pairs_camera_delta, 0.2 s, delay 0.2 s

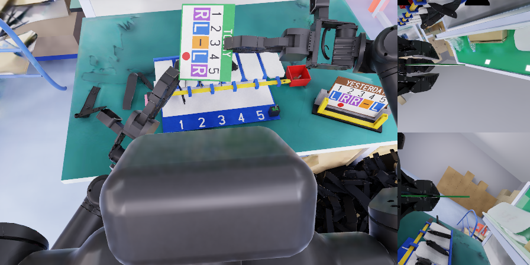R 73 -207 631, -99 -6 11, 12 -5 99, 4. L -58 -139 643, 55 -83 -10, -10 6 -99, 35. Camera 775, 0 -50 -87

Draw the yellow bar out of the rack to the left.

R: position x=-1 y=+0 z=-1 rotation rx=+0.0 ry=-0.2 rz=+0.0 grip=-4 | L: position x=-19 y=+37 z=+32 rotation rx=-5.0 ry=-2.2 rz=-2.2 grip=+1
